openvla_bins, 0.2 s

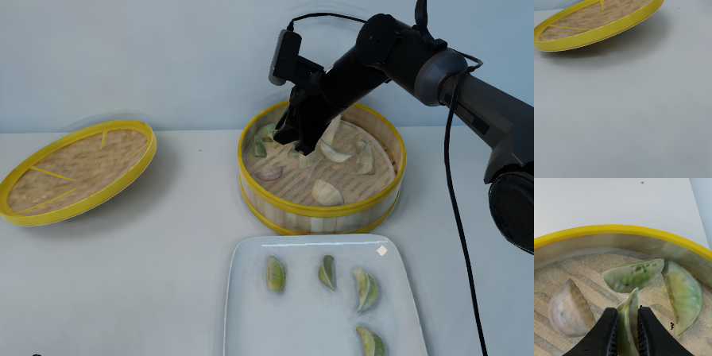R 25 -69 676, -53 37 76, 20 -82 54, 11. L -267 172 403, 4 -41 91, 100 7 -1, 99. Camera 533, -4 -69 -72

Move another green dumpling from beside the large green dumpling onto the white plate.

131 146 87 120 148 136 0 128 128 128 128 128 128 255
